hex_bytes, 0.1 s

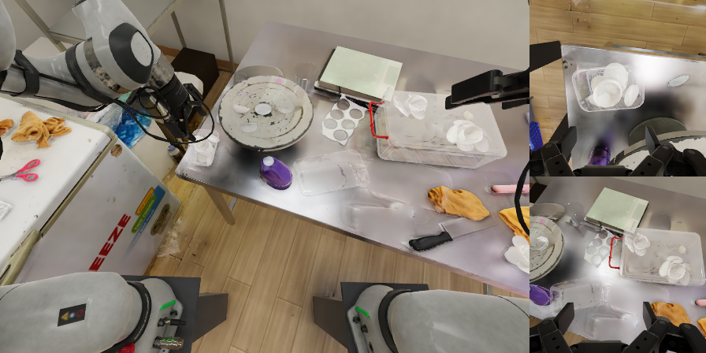R 347 306 281, 1 88 47, 100 0 -2, 90. L -208 552 435, 28 96 -5, 24 -2 97, 89. Camera 688, -2 90 44, 100 2 0

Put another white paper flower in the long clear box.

800800800800800800000800800800800800800000
